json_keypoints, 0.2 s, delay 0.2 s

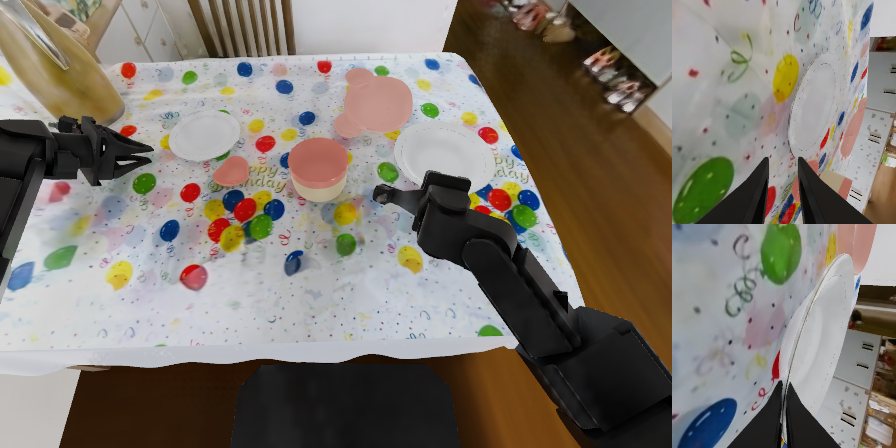R 544 -162 30, 79 -24 -56, 54 -16 83, 2. L 623 392 43, 53 -57 -62, 44 -44 78, 22. Base. Camera 215 25 473, 50 0 -86, 0 -100 0
{"right": {"points": [449.5, -132.6, 97.8, 538.5, -159.9, 21.3, 550.3, -163.4, 39.5]}, "left": {"points": [559.5, 460.5, 117.8, 632.6, 382.3, 59.5, 614.0, 400.9, 26.5]}, "base": [0.0, 0.0, 0.000]}

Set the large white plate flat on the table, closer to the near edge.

{"right": {"points": [437.1, -137.9, 123.1, 524.7, -167.0, 45.9, 535.9, -170.0, 62.2]}, "left": {"points": [559.2, 460.7, 117.6, 632.8, 382.2, 60.0, 613.4, 401.5, 25.7]}}
